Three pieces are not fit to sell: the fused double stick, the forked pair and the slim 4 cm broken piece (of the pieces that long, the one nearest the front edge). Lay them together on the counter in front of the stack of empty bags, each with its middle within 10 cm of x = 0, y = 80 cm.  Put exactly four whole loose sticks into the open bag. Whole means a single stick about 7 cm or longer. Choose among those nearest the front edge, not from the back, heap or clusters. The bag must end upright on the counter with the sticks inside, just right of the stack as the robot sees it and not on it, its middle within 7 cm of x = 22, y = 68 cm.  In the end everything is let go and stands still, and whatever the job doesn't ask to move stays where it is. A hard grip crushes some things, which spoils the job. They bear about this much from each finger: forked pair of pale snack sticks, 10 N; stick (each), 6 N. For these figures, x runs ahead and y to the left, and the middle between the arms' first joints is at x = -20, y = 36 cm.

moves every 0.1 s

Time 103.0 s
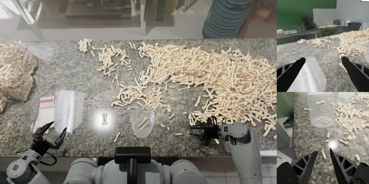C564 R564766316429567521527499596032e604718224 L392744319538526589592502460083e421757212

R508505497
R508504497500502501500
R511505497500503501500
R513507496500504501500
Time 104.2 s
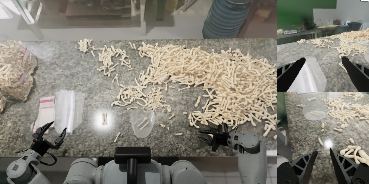C564 R578773313431565531540499592032e600719217 L392744319538526589592502460083e421757212

R513507496500504501500
R513507496500504501500
R513506496500504501500
R513506497500504501500
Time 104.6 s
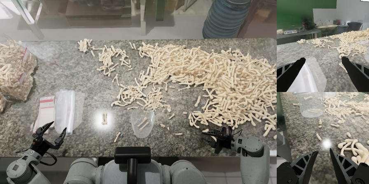C564 R583775311432564535545499589032e599719216 L392744319538526589592502460083e421757212

R513506497500504501500
R513506497500504501500
R508503498
R508503498500502500500
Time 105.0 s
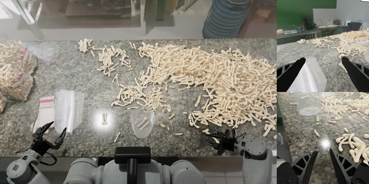C564 R587777310433563538549500587032e598720215 L392744319538526589592502460083e421757212

R510505498501503501500
R513506497501504501500
R513506497500504501500
R513505497500504501500
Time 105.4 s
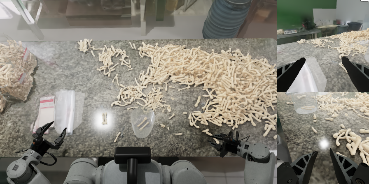C564 R592779309434562542554500584032e597721215 L392744319538526589592502460083e421757212

R513506497501504501500
R513506497501504501500
R513506497500504501500e501496499
R508503498e501495500
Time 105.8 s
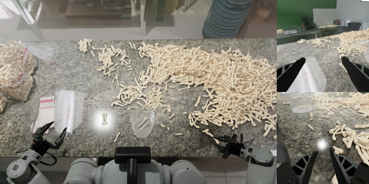C564 R597781308435561546558500581032e597721214 L392744319538526589592502460083e421757212

R508505497500502500500
R511505497501503500500
R513506497500505500500
R513506498500505501500
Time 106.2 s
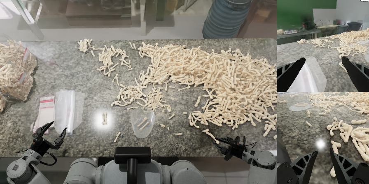C564 R602784307437560550562500579032e597721214 L392744319538526589592502460083e421757212

R512505498501503501500
R511505498501503500500
R509504499
R508503498500503501500
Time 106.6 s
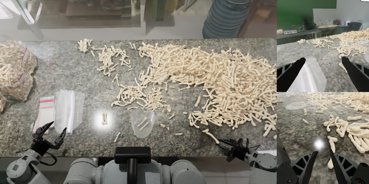C564 R606786306439559553565499576032e597722214 L392744319538526589592502460083e421757212

R507503499
R507503499500502500500e503495501
R504501500e503494501
R504503497
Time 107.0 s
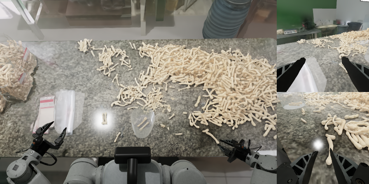C564 R608786305440559554567499574032e597721215 L392744319538526589592502460083e421757212

R505503498500501500500
R505503499
R504501500501502500500
R504501500
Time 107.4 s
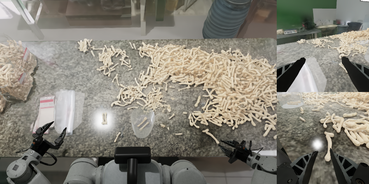C564 R610788305441559556568499573032e598721215 L392744319538526589592502460083e421757212

R504501500
R503501500500501501500
R502501500
R503501500
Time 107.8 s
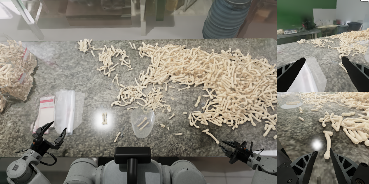C564 R611788304441558556569500572032e598722215 L392744319538526589592502460083e421757212

R503500500
R502501500500501500500
R502501500
R502501500
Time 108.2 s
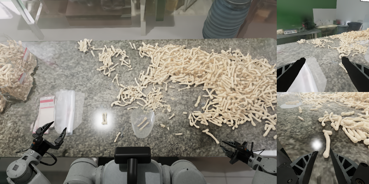C564 R612789304442558557570500572032e598722215 L392744319538526589592502460083e421757212

R503501500
R502501500501501500500e502495501
R502500501e502495500
R502502498
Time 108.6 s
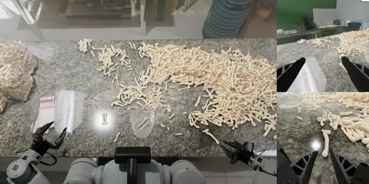C564 R613789304442557558571499571032e598721216 L392744319538526589592502460083e421757212

R503502499
hold
hold
hold
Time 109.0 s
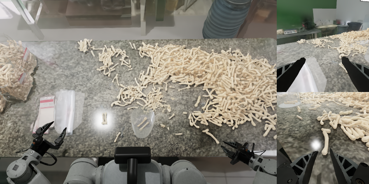C564 R614789304443558558571499571032e598721216 L392744319538526589592502460083e421757212

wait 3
R498503503500501500492
R496506505500501500492
R494506506500500500495
R495506505
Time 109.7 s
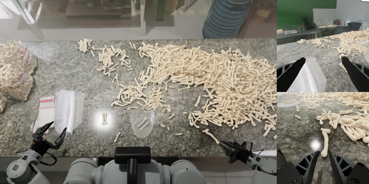C564 R613791306443558559571499570025e599721216 L392744319538526589592502460083e421757212

R496505505
R497505504
R498505503
R498505502500499501500
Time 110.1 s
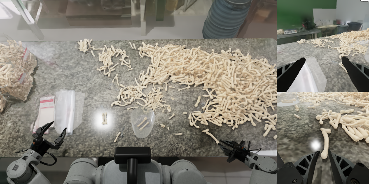C564 R611793307442557558571499571025e599722217 L392744319538526589592502460083e421757212

R499505502
R499505502
R499504502
R500504502
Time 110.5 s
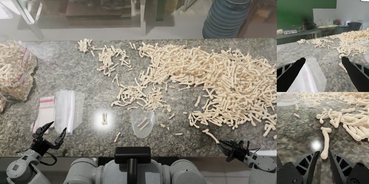C564 R611795308442557558571500571025e600723219 L392744319538526589592502460083e421757212

R500503501e503495502
R500503500e503495501
R500504498
R501504499
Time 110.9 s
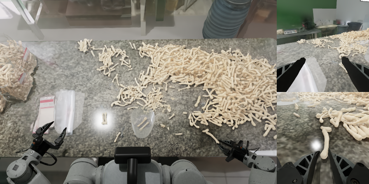C564 R611796308442557558570500571025e600722220 L392744319538526589592502460083e421757212

R501504500
R500503500
R500503500
R501503500
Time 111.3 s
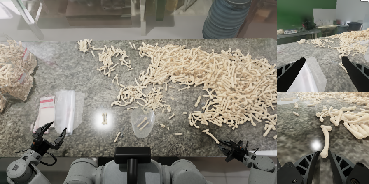C564 R611797308442557558570500571025e600722220 L392744319538526589592502460083e421757212

R501503500
R500503501
R500503501
R501503500
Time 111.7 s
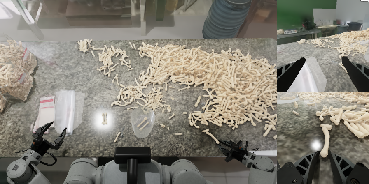C564 R611798308442557558571500571025e601723220 L392744319538526589592502460083e421757212

R501502500
R500501500499500499490
R500501500499500499490
R500500500500500500495
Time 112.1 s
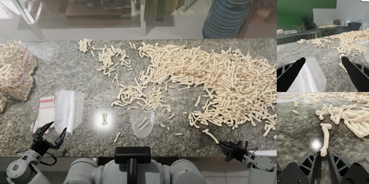C564 R611799308442558558571500571017e601723220 L392744319538526589592502460083e421757212

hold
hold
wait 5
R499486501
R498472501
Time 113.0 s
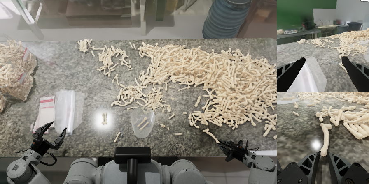C564 R611795308442558558571500571017e600721219 L392744319538526589592502460083e421757212

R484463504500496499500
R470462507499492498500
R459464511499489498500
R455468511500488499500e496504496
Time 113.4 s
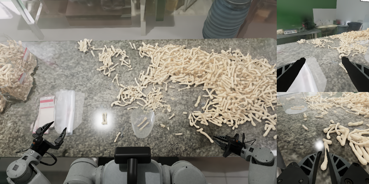C564 R598781311437560549562501579016e599717216 L392744319538526589592502460083e421757212

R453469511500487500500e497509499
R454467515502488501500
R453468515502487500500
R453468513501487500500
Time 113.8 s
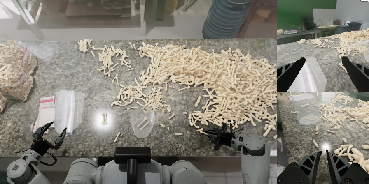C564 R581770316430559539549501587016e600718217 L392744319538526589592502460083e421757212

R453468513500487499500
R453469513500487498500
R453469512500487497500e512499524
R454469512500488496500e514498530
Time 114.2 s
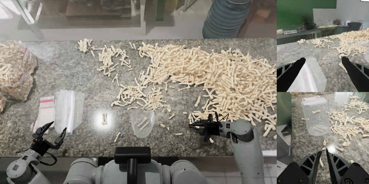C564 R559756321425562523531501595016e605716228 L392744319538526589592502460083e421757212

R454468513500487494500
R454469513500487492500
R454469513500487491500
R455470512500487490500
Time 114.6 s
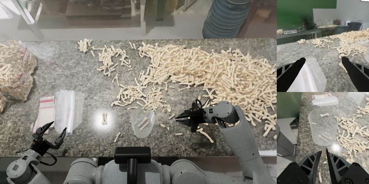C564 R540743326430571508513501599016e611709246 L392744319538526589592502460083e421757212

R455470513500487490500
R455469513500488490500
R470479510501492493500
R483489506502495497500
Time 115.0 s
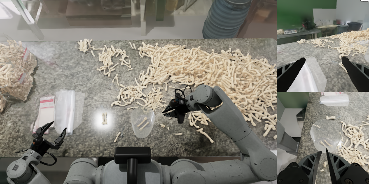C564 R524734330438578498498500600016e611697268 L392744319538526589592502460083e421757212

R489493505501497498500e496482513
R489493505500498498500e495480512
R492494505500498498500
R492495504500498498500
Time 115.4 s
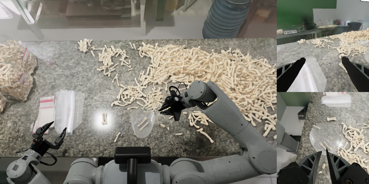C564 R520731331440580496494501600016e609691273 L392744319538526589592502460083e421757212

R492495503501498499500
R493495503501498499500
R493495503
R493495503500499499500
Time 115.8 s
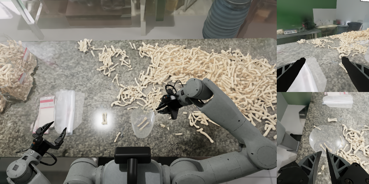C564 R517730332442581495491500600016e607688276 L392744319538526589592502460083e421757212

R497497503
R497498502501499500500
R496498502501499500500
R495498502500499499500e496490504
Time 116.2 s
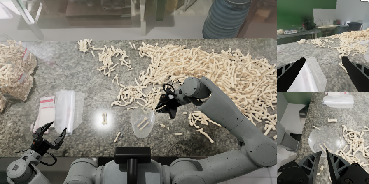C564 R515729332443582494490500599016e606686278 L392744319538526589592502460083e421757212

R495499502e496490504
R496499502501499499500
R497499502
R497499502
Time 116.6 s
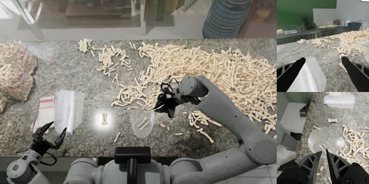C564 R514729333444582494488500599016e605683280 L392744319538526589592502460083e421757212

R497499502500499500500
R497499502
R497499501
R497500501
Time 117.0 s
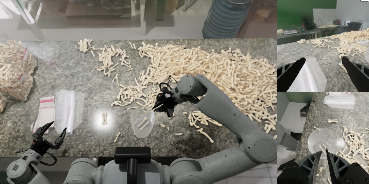C564 R513729333444583493487500599016e604682281 L392744319538526589592502460083e421757212

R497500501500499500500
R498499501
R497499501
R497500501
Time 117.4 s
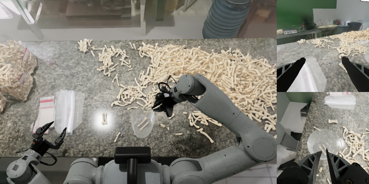C564 R512729333444583492486500599016e603682282 L392744319538526589592502460083e421757212

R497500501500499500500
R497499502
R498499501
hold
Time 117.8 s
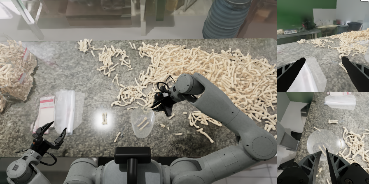C564 R511729334445583492486500599016e603681283 L392744319538526589592502460083e421757212

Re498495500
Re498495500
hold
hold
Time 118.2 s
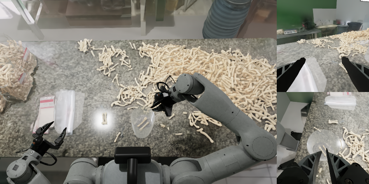C564 R511728334445583492485500599016e603680282 L392744319538526589592502460083e421757212

hold
hold
R503505498500502501500
R506509496500504502500
R507512494499505502500
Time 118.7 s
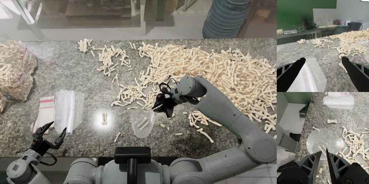C564 R512731333443582494490499599016e605683279 L392744319538526589592502460083e421757212

R507512494499505502500
R507512494499504502500
R507512493500505502500
R507512493500505502500
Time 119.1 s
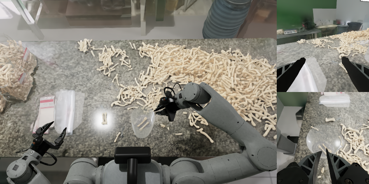C564 R515735332440580499497499600016e608689274 L392744319538526589592502460083e421757212

R507512493499504502500
R507512494499505502500
R507512493500505502500
R507512493500505502500
